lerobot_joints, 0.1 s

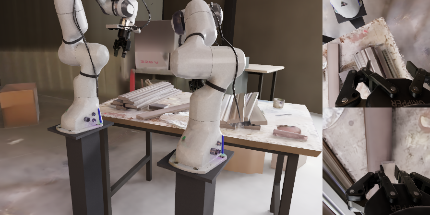R joints 38 47 -17 -81 20 121 34, 633 14 63, -10 4 -99, 35 94 0, 29. L joints 9 -19 1 -133 9 100 25, 363 409 304, -28 9 -95, 31 95 0, 88. Camera -807 -624 425, 82 51 -27, 53 -85 1
{"right_j1.pos": 37.8, "right_j2.pos": 47.3, "right_j3.pos": -16.7, "right_j4.pos": -81.0, "right_j5.pos": 19.8, "right_j6.pos": 121.5, "right_j7.pos": 33.9, "right_grip.pos": 33, "left_j1.pos": 8.7, "left_j2.pos": -18.7, "left_j3.pos": 1.4, "left_j4.pos": -133.4, "left_j5.pos": 8.9, "left_j6.pos": 99.7, "left_j7.pos": 24.6, "left_grip.pos": 100}

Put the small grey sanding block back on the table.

{"right_j1.pos": 41.1, "right_j2.pos": 42.3, "right_j3.pos": -17.0, "right_j4.pos": -89.3, "right_j5.pos": 19.8, "right_j6.pos": 125.0, "right_j7.pos": 36.2, "right_grip.pos": 0, "left_j1.pos": 8.7, "left_j2.pos": -18.7, "left_j3.pos": 1.4, "left_j4.pos": -133.4, "left_j5.pos": 8.9, "left_j6.pos": 99.7, "left_j7.pos": 24.6, "left_grip.pos": 100}
